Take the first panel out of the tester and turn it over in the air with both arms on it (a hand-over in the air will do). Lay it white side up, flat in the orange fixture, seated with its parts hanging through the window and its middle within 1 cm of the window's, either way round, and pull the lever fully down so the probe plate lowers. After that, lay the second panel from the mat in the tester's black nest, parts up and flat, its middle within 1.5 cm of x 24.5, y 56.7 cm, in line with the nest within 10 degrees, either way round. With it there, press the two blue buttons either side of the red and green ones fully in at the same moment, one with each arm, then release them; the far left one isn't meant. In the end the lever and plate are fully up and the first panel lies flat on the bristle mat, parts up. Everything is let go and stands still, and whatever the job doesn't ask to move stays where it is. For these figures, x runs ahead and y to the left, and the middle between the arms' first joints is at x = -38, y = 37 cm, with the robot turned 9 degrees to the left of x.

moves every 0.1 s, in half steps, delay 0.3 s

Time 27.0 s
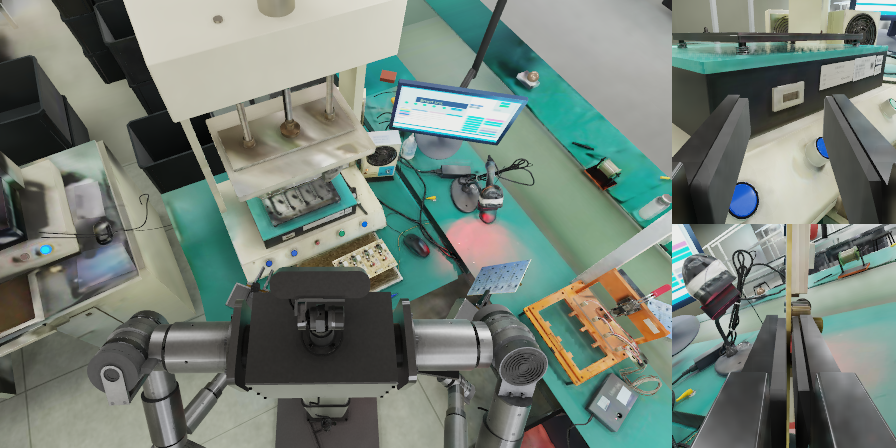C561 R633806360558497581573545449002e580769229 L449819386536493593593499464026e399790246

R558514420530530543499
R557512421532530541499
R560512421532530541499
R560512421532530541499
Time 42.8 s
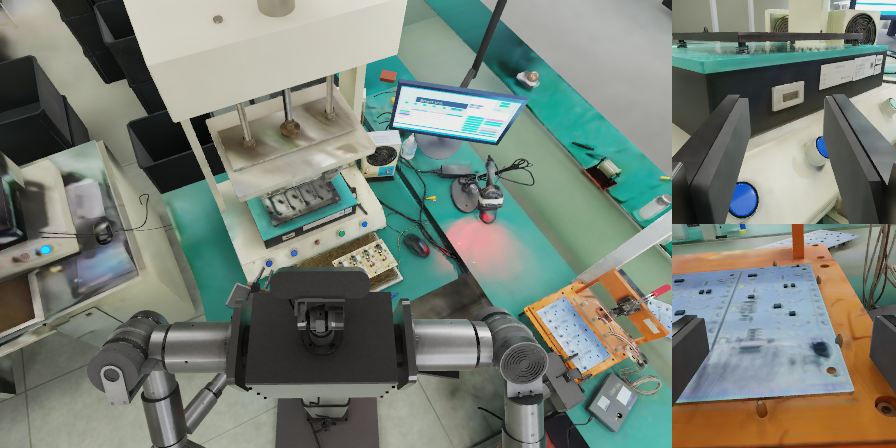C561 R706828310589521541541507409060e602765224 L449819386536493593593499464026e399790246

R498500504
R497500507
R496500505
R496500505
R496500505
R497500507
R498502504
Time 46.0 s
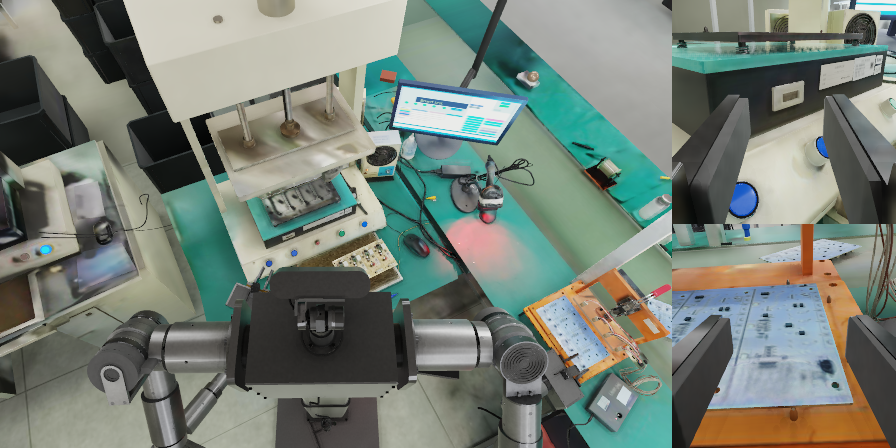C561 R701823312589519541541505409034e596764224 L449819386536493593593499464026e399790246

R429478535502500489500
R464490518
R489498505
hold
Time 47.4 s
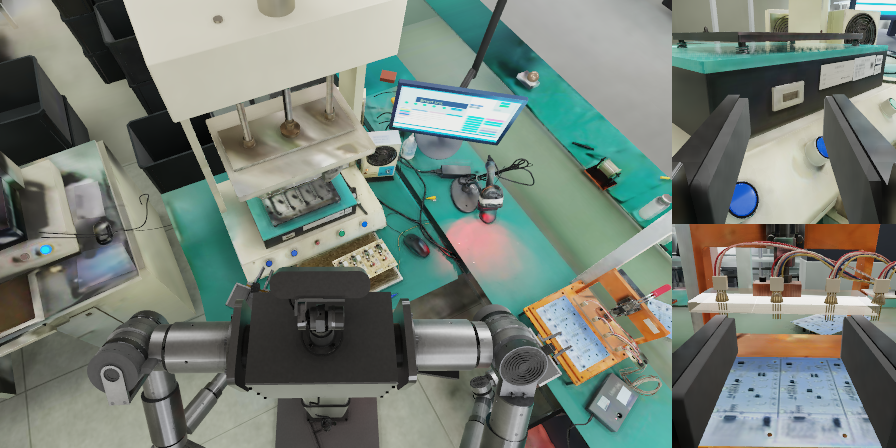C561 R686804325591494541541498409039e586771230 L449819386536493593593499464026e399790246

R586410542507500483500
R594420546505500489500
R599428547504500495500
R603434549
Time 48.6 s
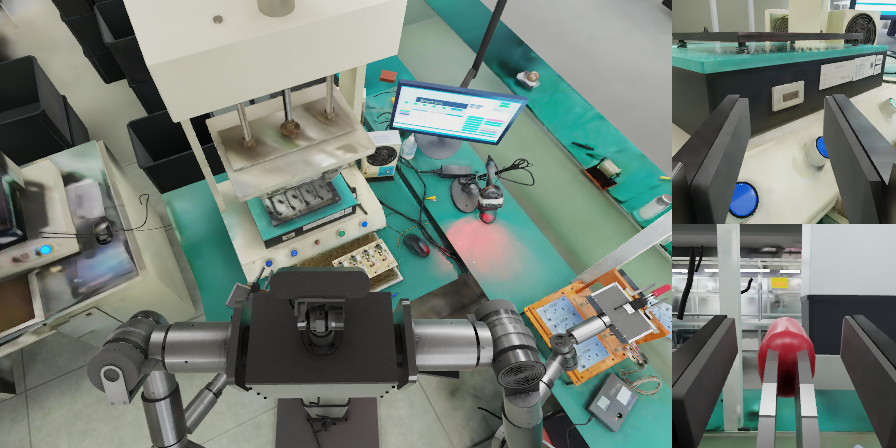C561 R737764349588473540541498409039e620788255 L449819386536493593593499464026e399790246

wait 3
R498504501500500500495
R498508501500500500495
R500510503500500500495
R500508503500500500495
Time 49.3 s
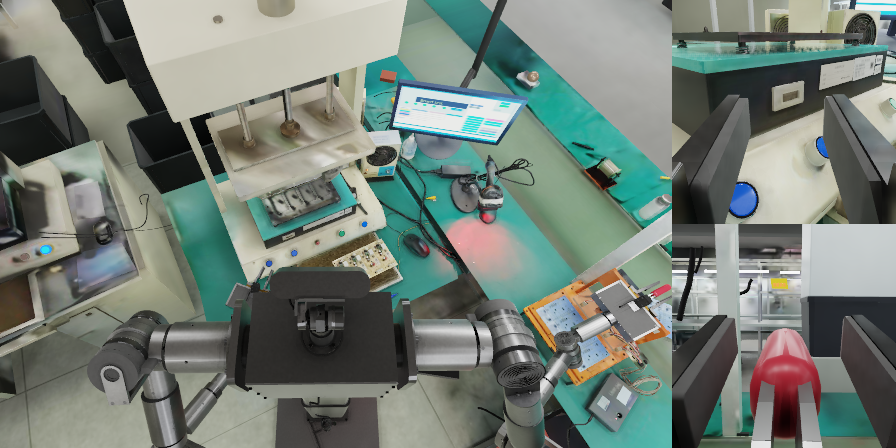C561 R739763350588473540541498409037e622788256 L449819386536493593593499464026e399790246

R498504501500500500495
R500502500500500500495
R500500500501500502495
R500500500501500502495
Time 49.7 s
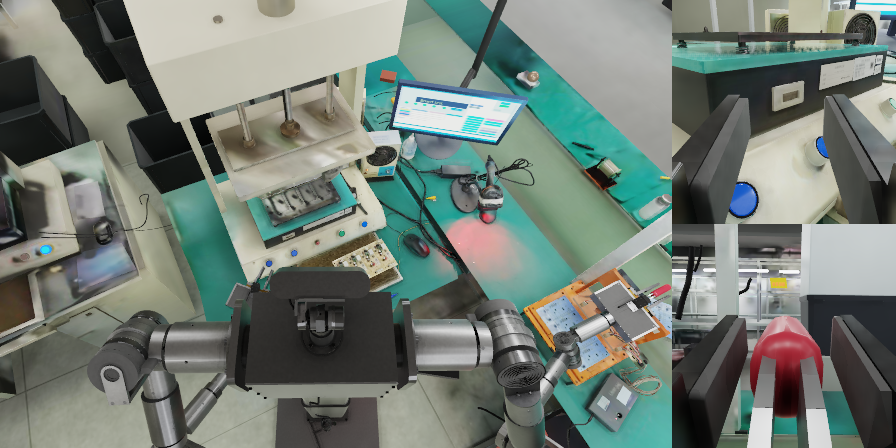C561 R739764350588473539540498409030e622788256 L449819386536493593593499464026e399790246

R500500500500500500495
R500500500500500500495
R500500500500500500495
R500500500500500500495
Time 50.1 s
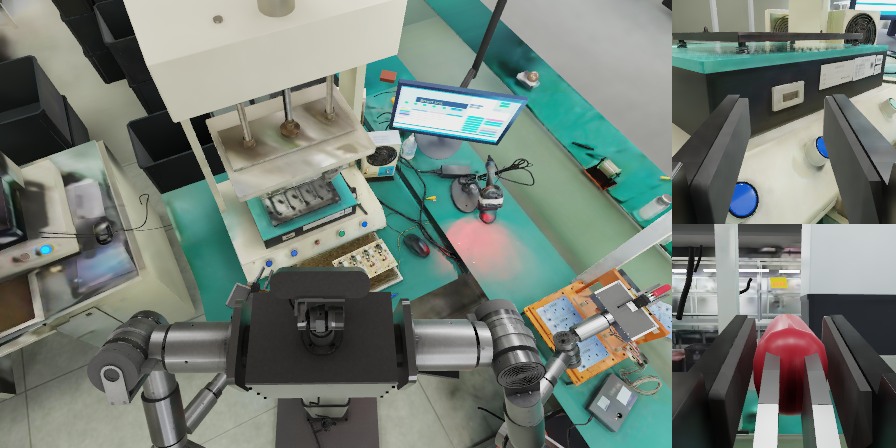C561 R739765350588473539540498409023e622788257 L449819386536493593593499464026e399790246

R481490491503500498495
R461476483504500495495
R444480473501500494495
R434488468503500493508
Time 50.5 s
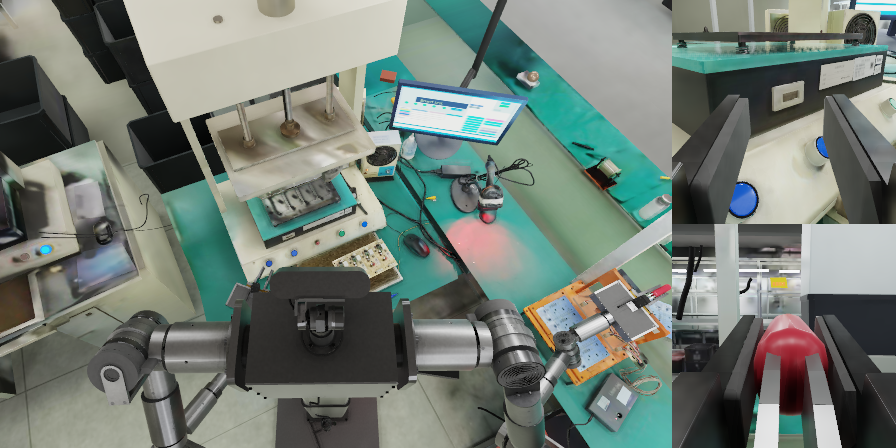C561 R739764350588473539541499409018e621788256 L449819386536493593593499464026e399790246

R430506466
R431520468498500501500
R436536469496500505500
R440548471496500508500
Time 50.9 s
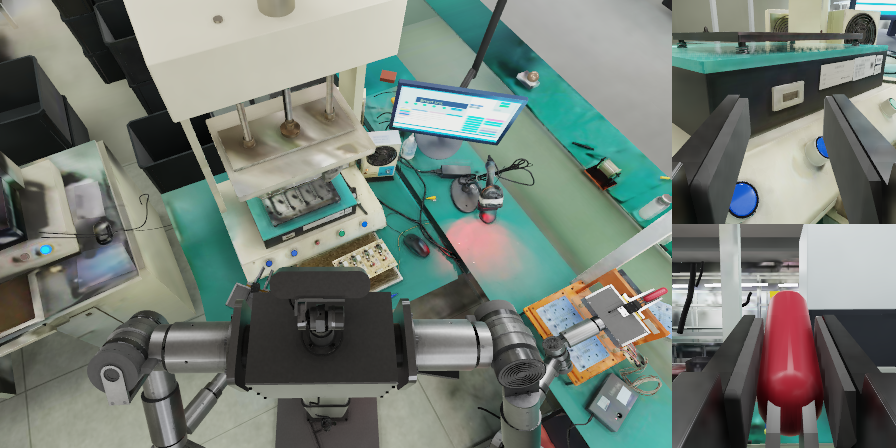C561 R729760345587468538540500408018e616787251 L449819386536493593593499464026e399790246

R451562476495500511500
R459572480493500515500
R475578488492500516500e458496493
R485582493493500515500
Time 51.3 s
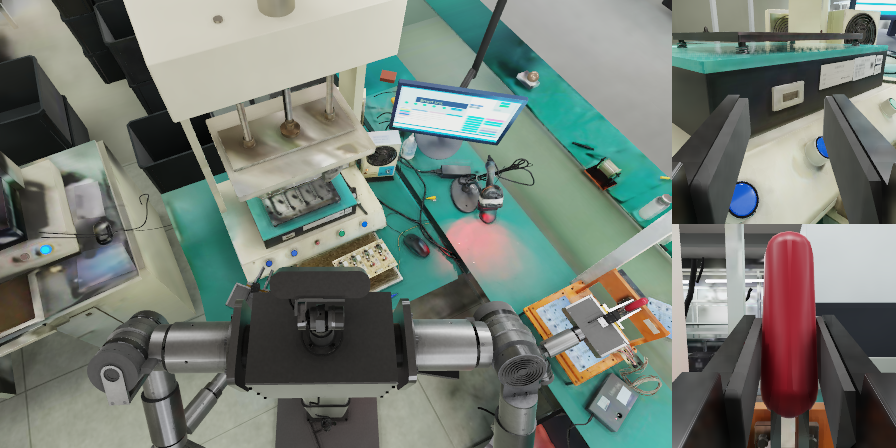C561 R716765339587469538540500408018e605783242 L449819386536493593593499464026e399790246

R497570495494500512500
R504556502495500511500
R508540504497500507500
R508530504
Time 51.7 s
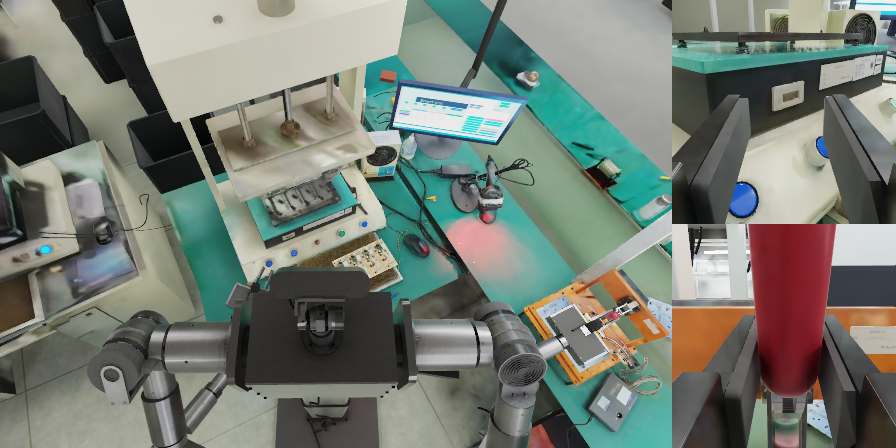C561 R710782337590481540541500409018e598781240 L449819386536493593593499464026e399790246

R510526503
R510522503
R505510504
hold
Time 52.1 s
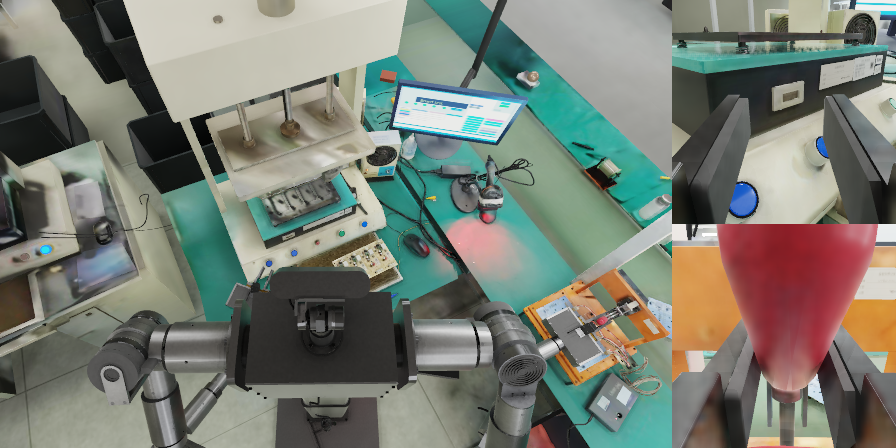C561 R710790337590486541541500409018e598782241 L449819386536493593593499464026e399790246

hold
hold
R503504500
R503508500
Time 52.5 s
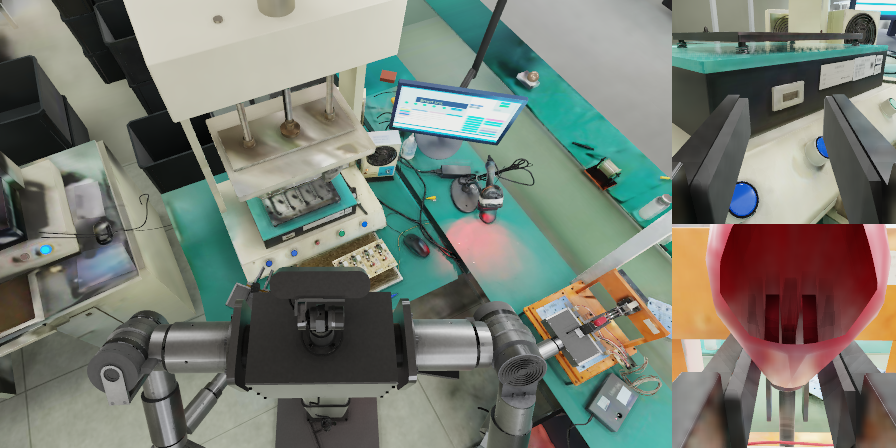C561 R712793338590486541541499409018e599782241 L449819386536493593593499464026e399790246

R501504502
hold
hold
hold
R503504500
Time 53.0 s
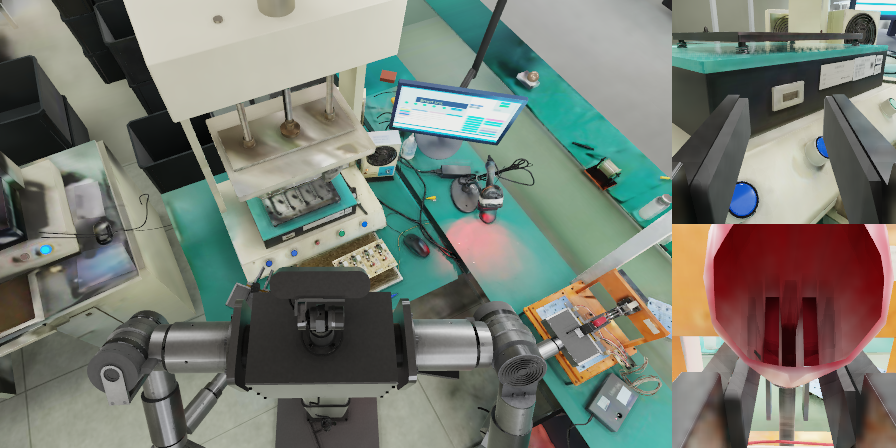C561 R712793338590486541541499409018e600783241 L449819386536493593593499464026e399790246

R503508500
R503506500
hold
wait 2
R501502502
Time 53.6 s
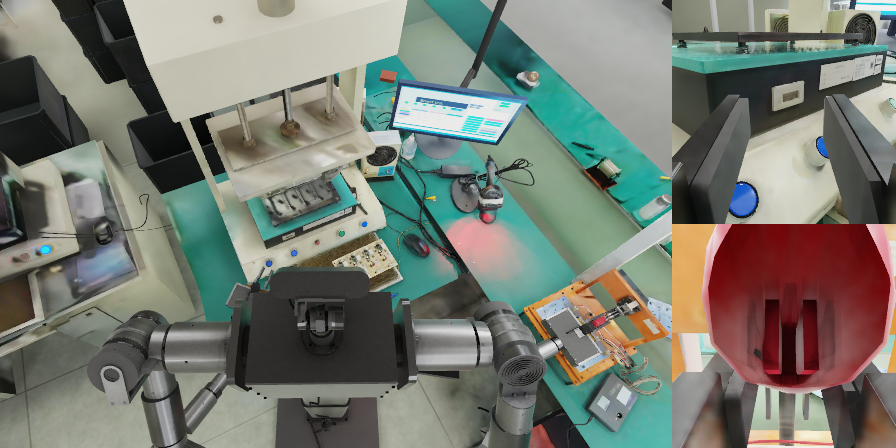C561 R712794338590486541541499409018e601783242 L449819386536493593593499464026e399790246

R503506500
R501504502
hold
hold
hold
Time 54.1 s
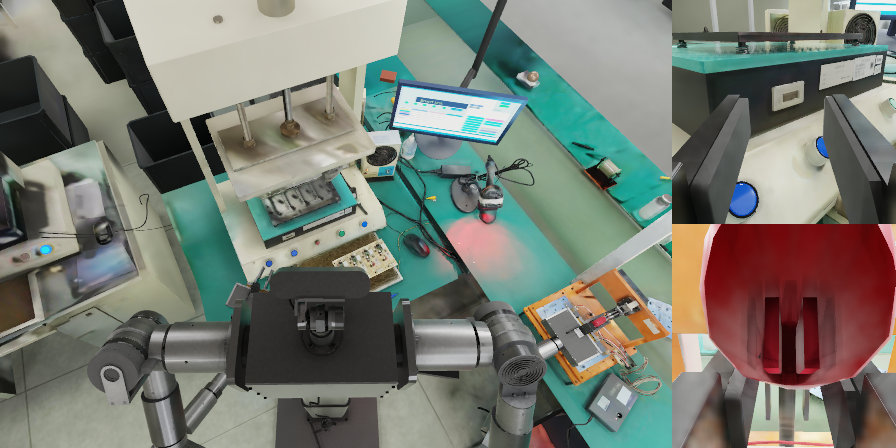C561 R712794338590486541541499409018e601783242 L449819386536493593593499464026e399790246

R500502500500500500518
R500500500500500500518
R500500500500500500506
hold
hold
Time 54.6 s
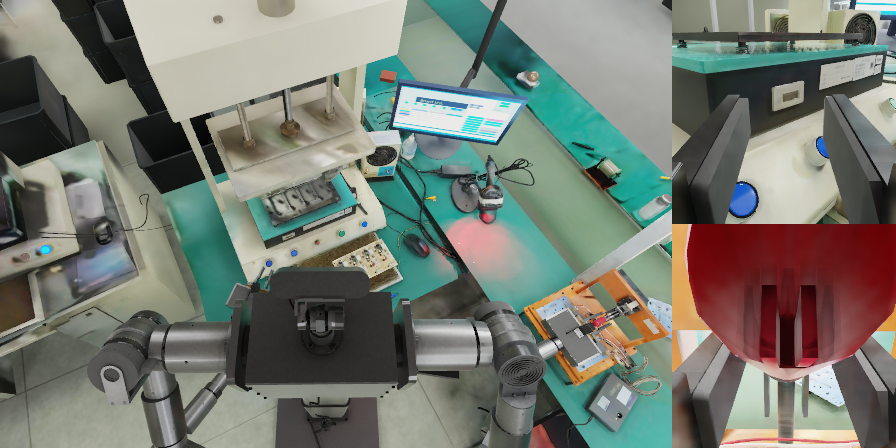C561 R713795338590486541541499409030e601783242 L449819386536493593593499464026e399790246

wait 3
R475496488
R449494477
R412502496495492503500
R383510521491482504500
R383520563489470505500
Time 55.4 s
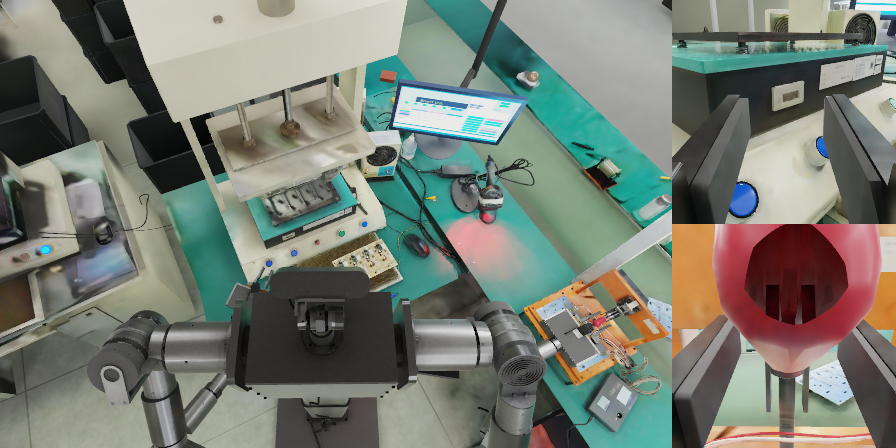C561 R710795337590486541541499409036e600782241 L449819386536493593593499464026e399790246

R500500500500500500500
R500500500500500500500
R471490521500492500500
R487496509
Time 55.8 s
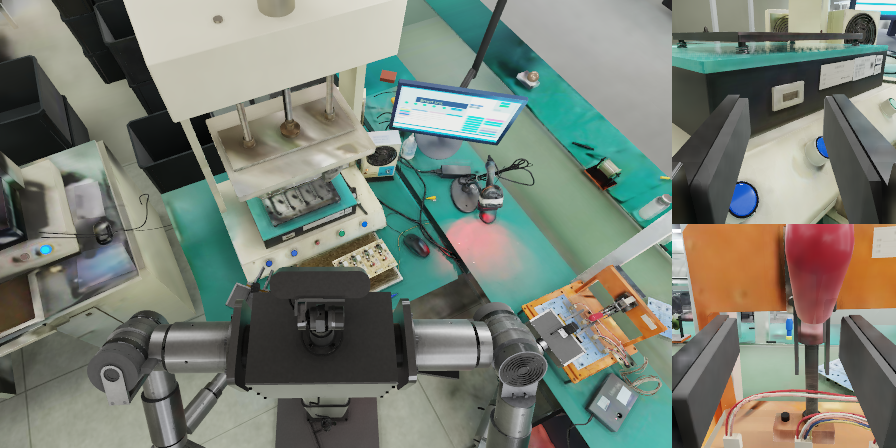C561 R703795337589487543544498410037e596779237 L449819386536493593593499464026e399790246

R500502500
hold
hold
R473498490
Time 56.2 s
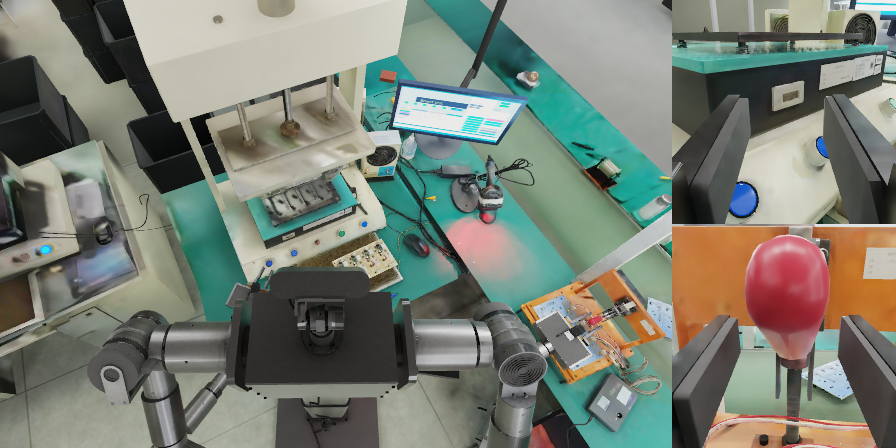C561 R704794336589486543543498410037e596779237 L449819386536493593593499464026e399790246

R449496480
R422498472
R406498471498498501500
R400514524493482505500
R399526579487468506500
R400530607486460505500
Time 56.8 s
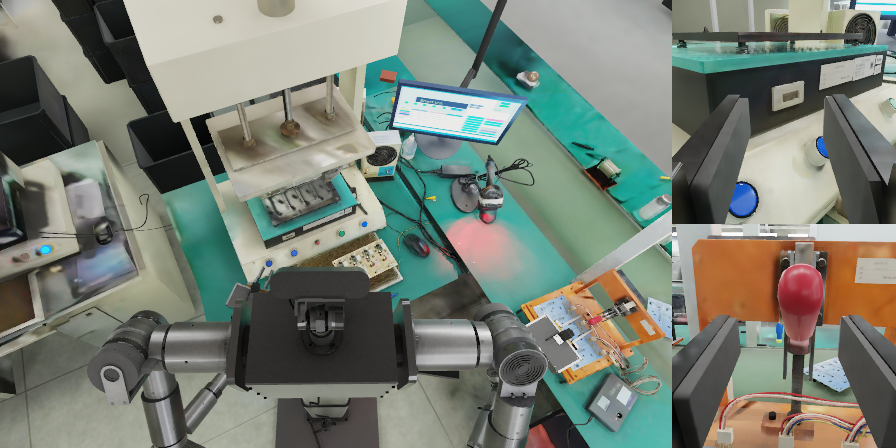C561 R692793333589486544544497410037e590775233 L449819386536493593593499464026e399790246

R398530616486458505500
R393532612485458503500e528508505
R388532606486458505500e527512508
R383536595485458506500
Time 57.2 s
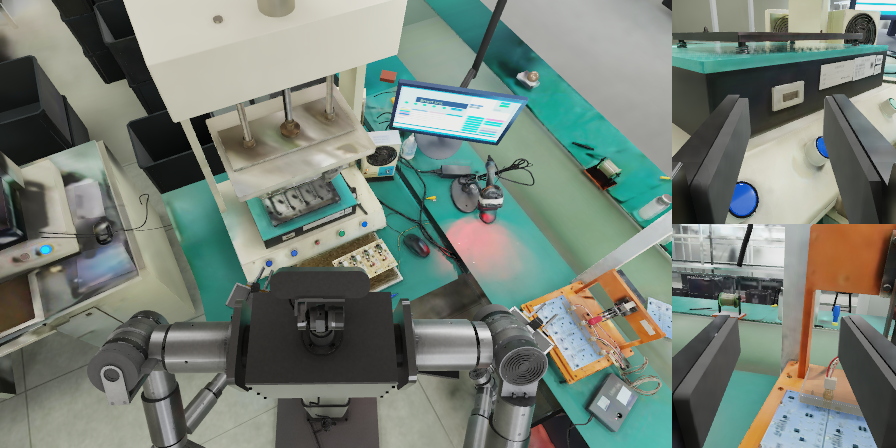C561 R673797345579493560560494420037e589771229 L449819386536493593593499464026e399790246

R376536592486458505500
R371536584486458505500
R369536578485458503500
R364536567485456503500
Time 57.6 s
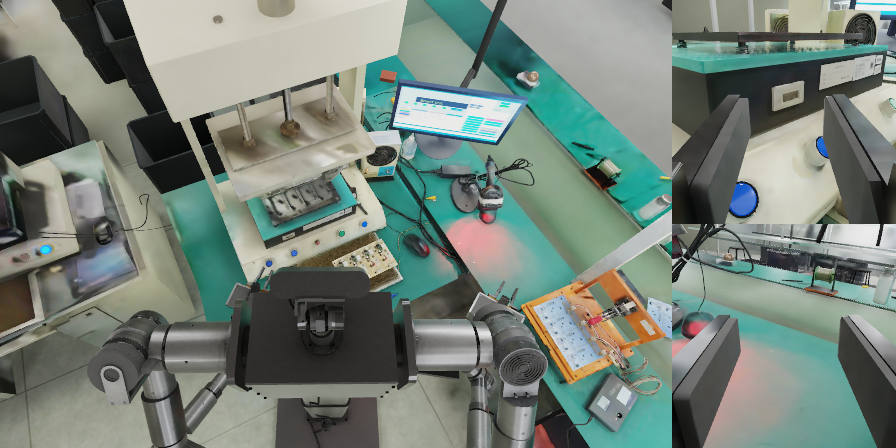C561 R646807369554506584584488447036e596773230 L449819386536493593593499464026e399790246

R360534562485456506500
R356536550485456506500
R355534544486456505500
R351534532486454505500
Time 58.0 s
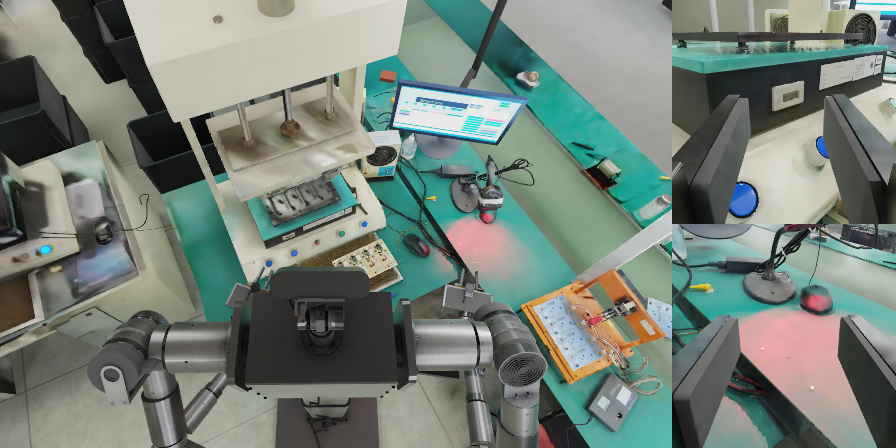C561 R622814383529516594595487473036e603777234 L449819386536493593593499464026e399790246

R351532524486454505500
R350532513483454504500
R350530506485454506500
R368534514489462505500e540540582
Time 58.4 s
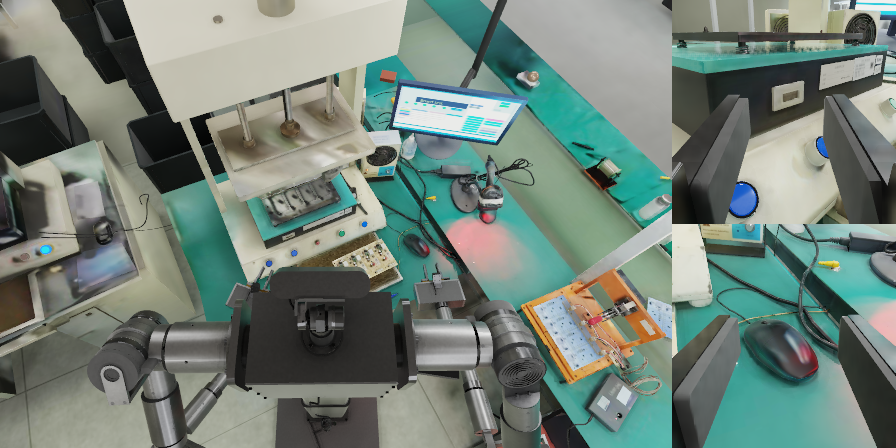C561 R586823391492530595599491511036e612783243 L449819386536493593593499464026e399790246

R389540527491468501500
R426542545496482501500
R455540561
R469538556
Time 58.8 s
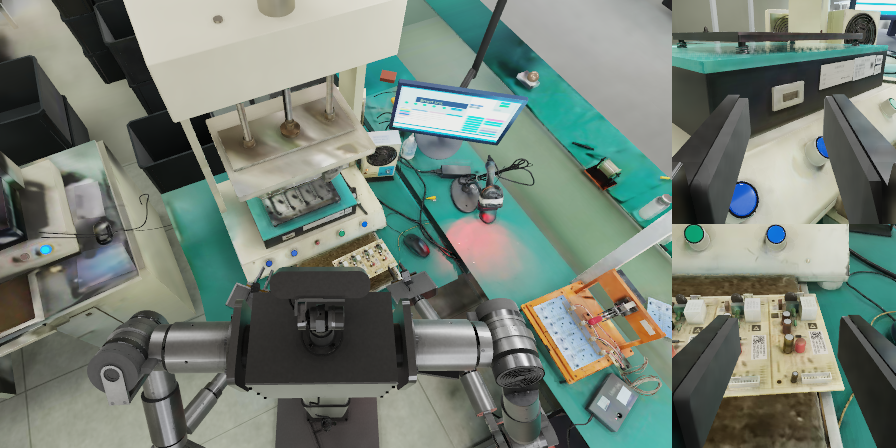C561 R557831393463539584591498541036e619791256 L449819386536493593593499464026e399790246

R473530548
R485516528
R495504511
hold
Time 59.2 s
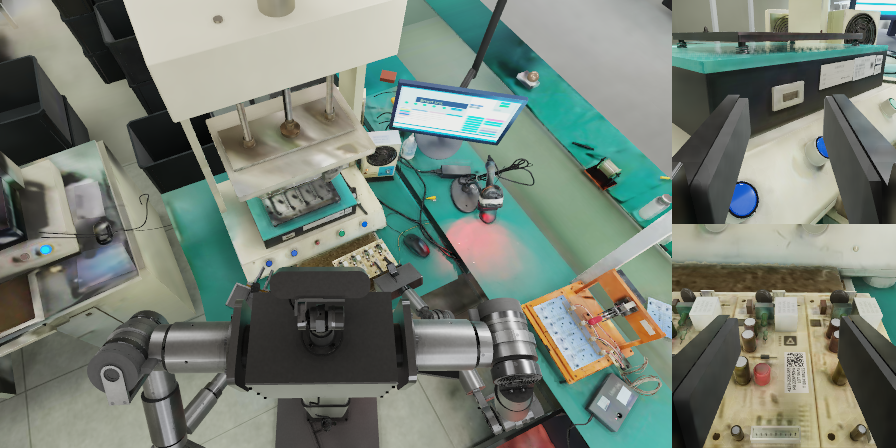C561 R548840403459540582589499546036e618797270 L449819386536493593593499464026e399790246

hold
hold
R497510507500498500490
R492518513500498500490
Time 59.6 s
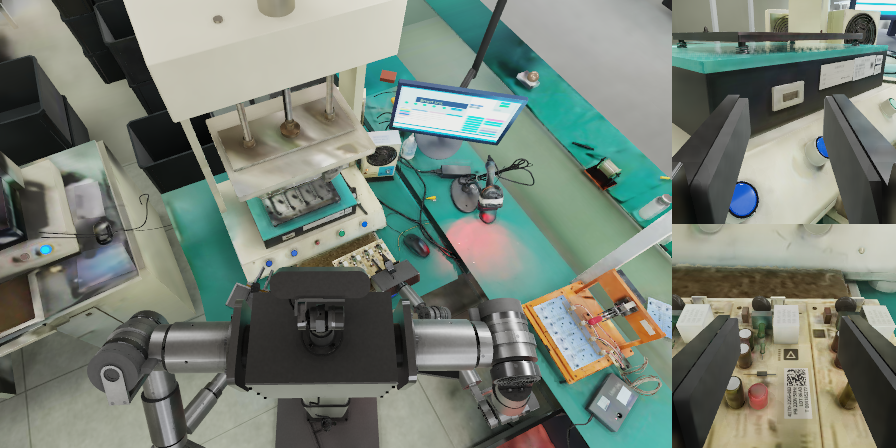C561 R547841406458540582589499546036e617799274 L449819386536493593593499464026e399790246

R492520520e496508525
R492520520
R489518520
R489514520
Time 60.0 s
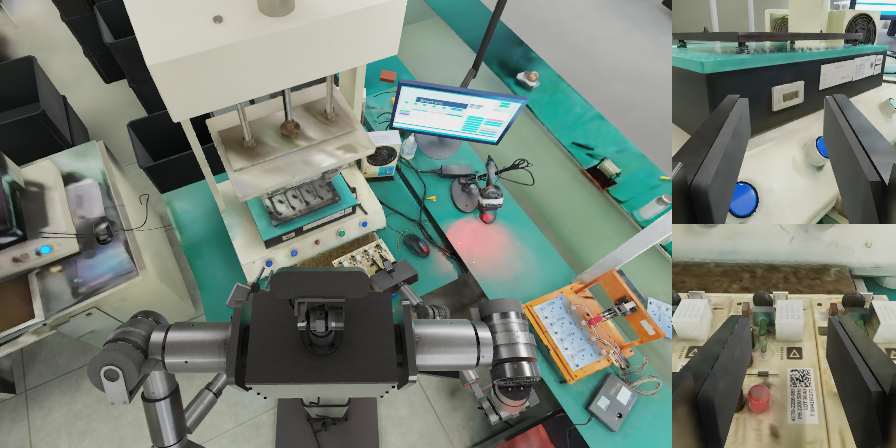C561 R546843407458540582589499546027e617799276 L449819386536493593593499464026e399790246

R489512520
R489510520
R488508518
R491508519
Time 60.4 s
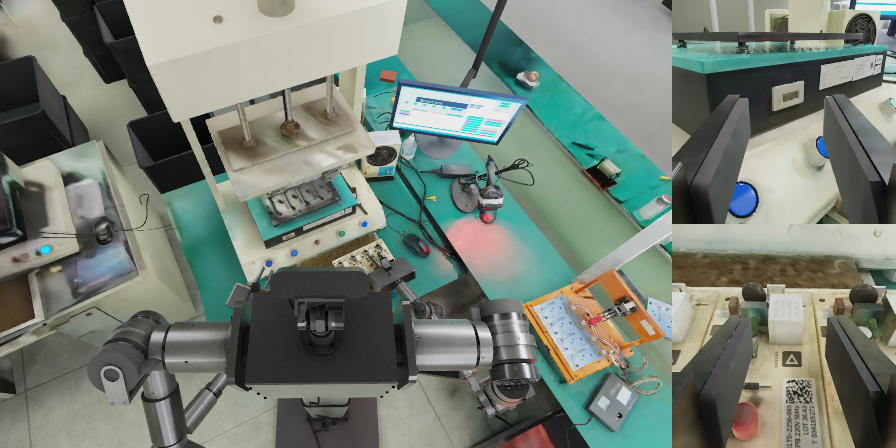C561 R544847411458540581589499546027e616801281 L449819386536493593593499464026e399790246

R495506511
R498502504
hold
hold
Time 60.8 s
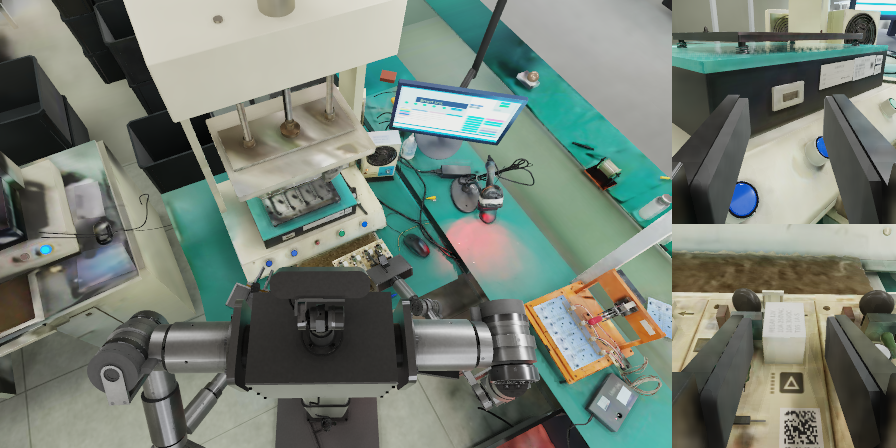C561 R542849414458540582589499546027e615802285 L449819386536493593593499464026e399790246

R500500500499500498473
R500500500499500498473
R500498500500500500486
R500500500500500500486
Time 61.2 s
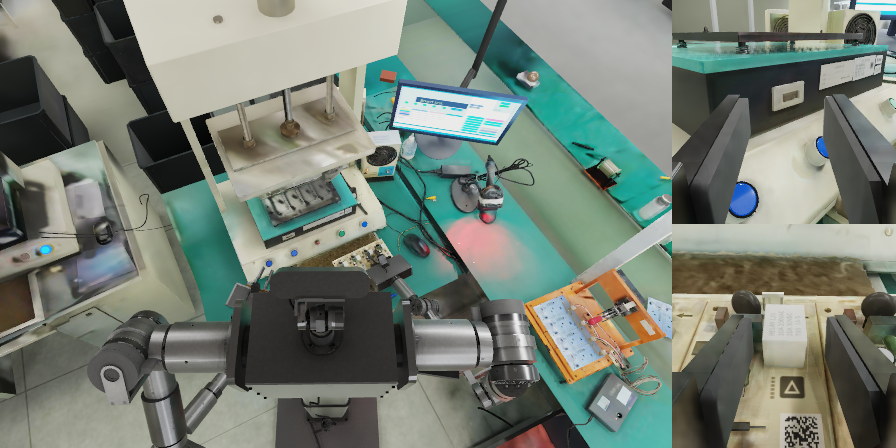C561 R542849415458540581589499547021e615802285 L449819386536493593593499464026e399790246

R501500502500500500486
R498472501
R497444502
R478410511
R455386519500504503490
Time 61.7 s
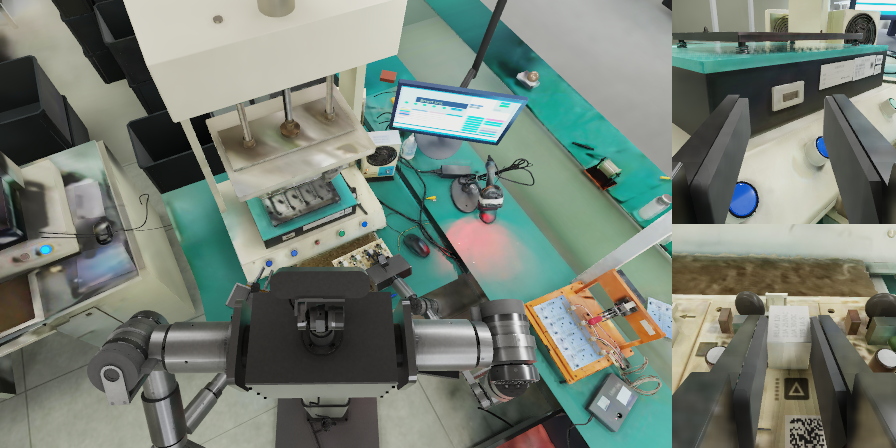C561 R542848415458540581588499547015e613802284 L449819386536493593593499464026e399790246

R445370526501506504490
R442368529501504504490
R434374534
R428376543502504503490
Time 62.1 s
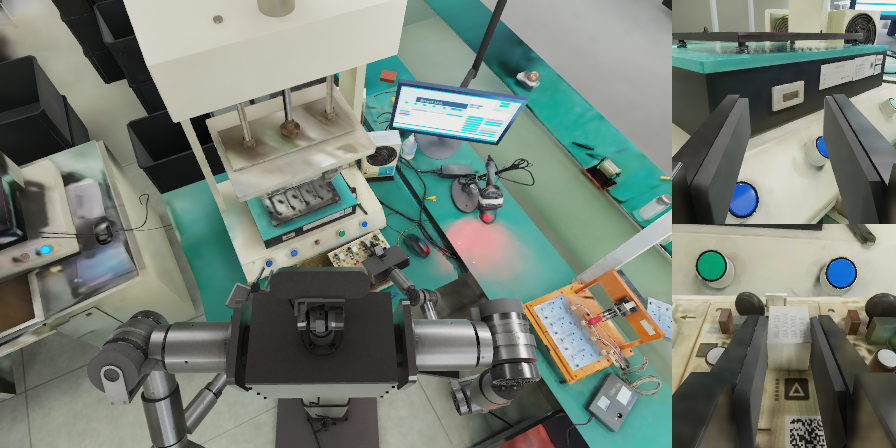C561 R536830417458541581588497547015e596802281 L449819386536493593593499464026e399790246

R413404564
R399432579e429486597
R394466589e460490609
R397488597
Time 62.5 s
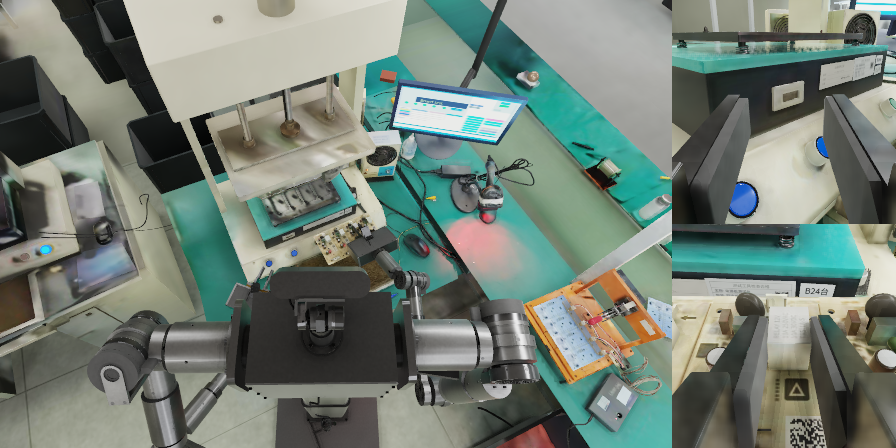C561 R523808425460542582589497545015e572800288 L449819386536493593593499464026e399790246

R397502600503500500490
R394504596e464468609
R395504591e476464615
R403502595
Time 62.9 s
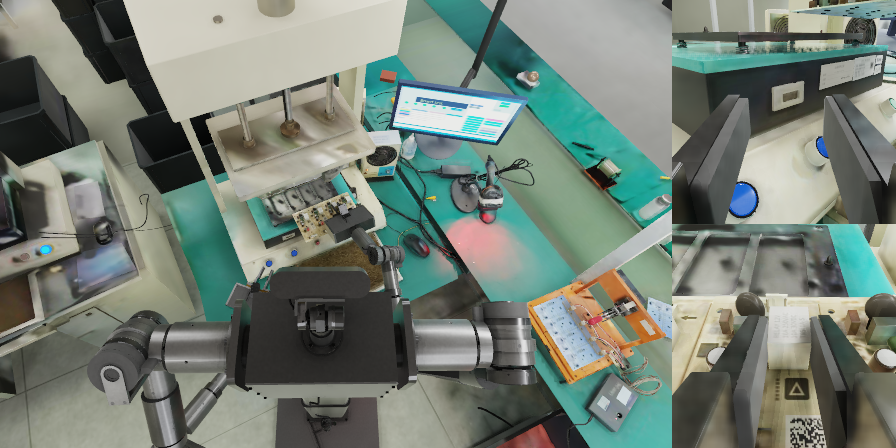C561 R503804443461541582590498544015e560796308 L449819386536493593593499464026e399790246

R431508573500500500490
R459514549
R479518532e522490553
R486518525e532496549
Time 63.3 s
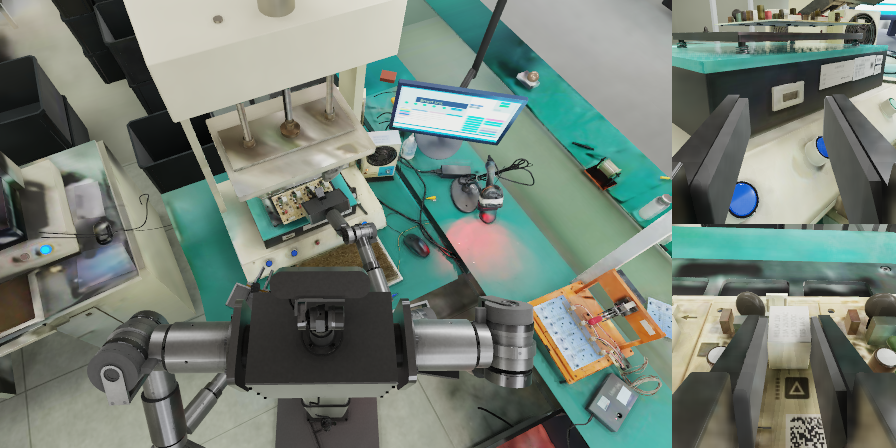C561 R485807460461541583590498544015e553789327 L449819386536493593593499464026e399790246

R500508517
R503502508
hold
hold
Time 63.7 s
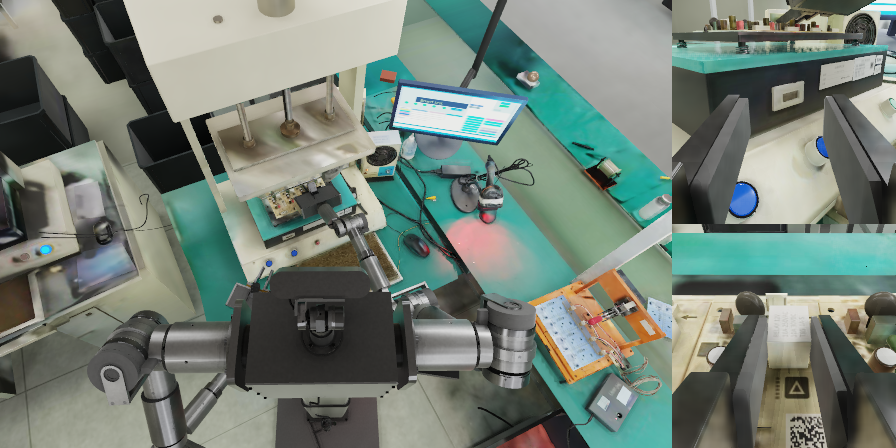C561 R478810467460540582590500543015e554785338 L449819386536493593593499464026e399790246

R502502499502500499514
R502500499502500499512
R501502502500500500506
hold
hold
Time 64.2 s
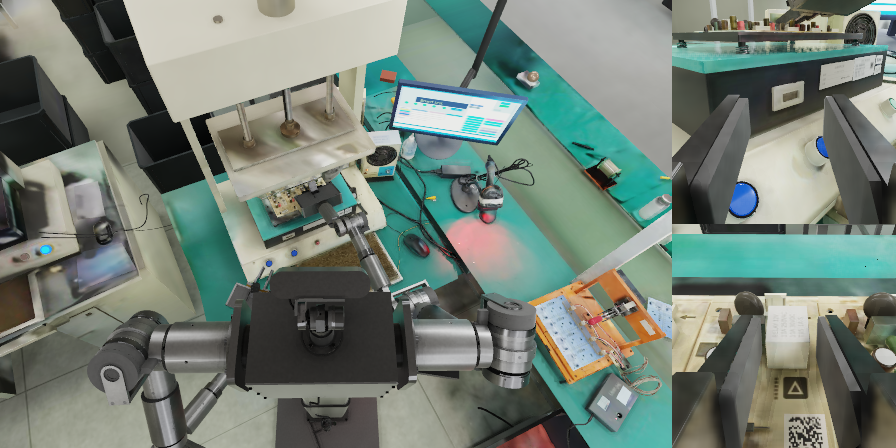C561 R479810468461540583590500543024e555785339 L449819386536493593593499464026e399790246

hold
R509490479
R522480458
R544480434505498504500
R565484422510494508500e594568436
R591502417517492510500e646574436
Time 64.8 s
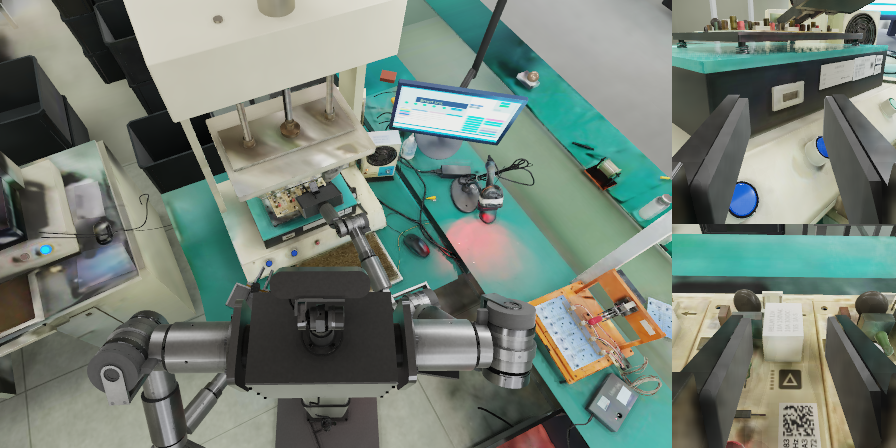C561 R480809466461540583590499543027e557787336 L449819386536493593593499464026e399790246

R607508420524488510500
R617520420523488508500
R618522421523488508500
R618540434519484506500 L522516517494490499500
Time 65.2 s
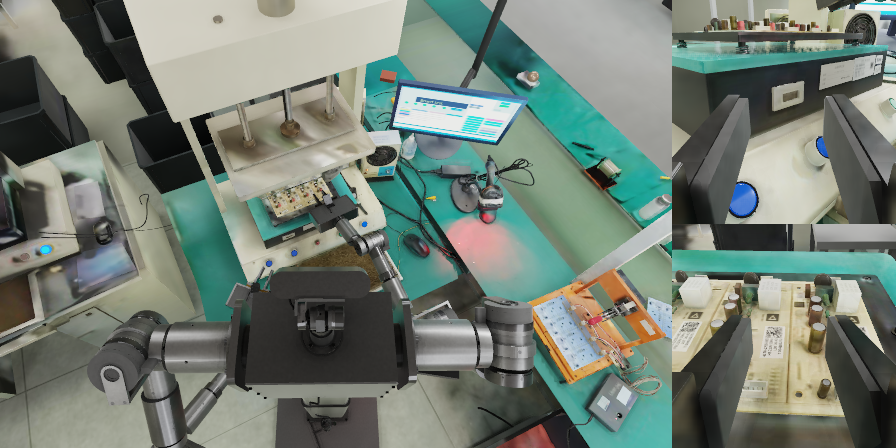C561 R493803451454528584588501548027e577798324 L449819386536493593593499464026e400790246

R621560446515482504500 L544530531488480501500
R616582474506482498500 L572544554481464501500
R609600494500482493500 L592556568474454501500
R597602512498480490500 L583546562478460496500e575520575
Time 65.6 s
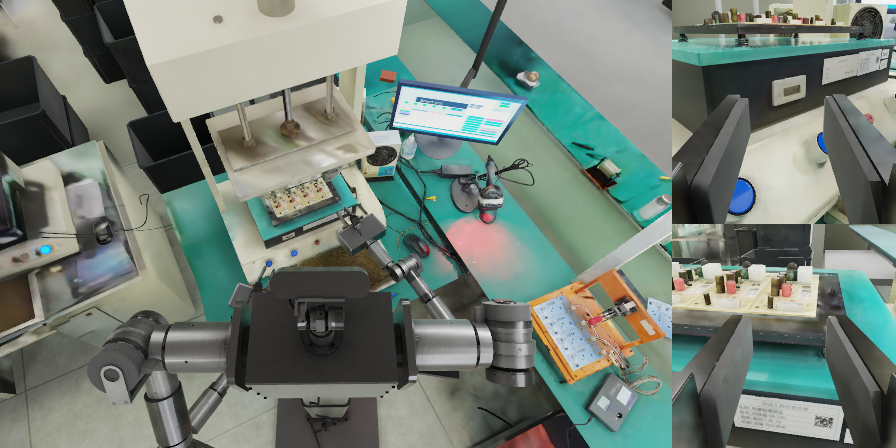C561 R514806435443509581582501558027e615801318 L452821388532495595595500468026e407789247

R589604523496480488500 L581542553479470498500e515542587
R569578525499486491500 L564530536484482499500e495538569
R550558519499490491500 L538512520494494499500e484526543
R526528509499496496500 L510498508
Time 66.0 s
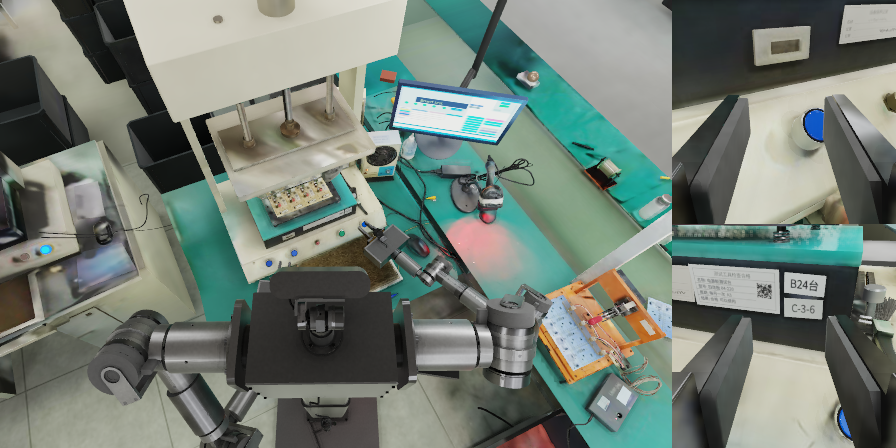C561 R533826432431511572572501569027e643788329 L464831398507508599600500493026e432789254

R508506504
hold
hold
hold
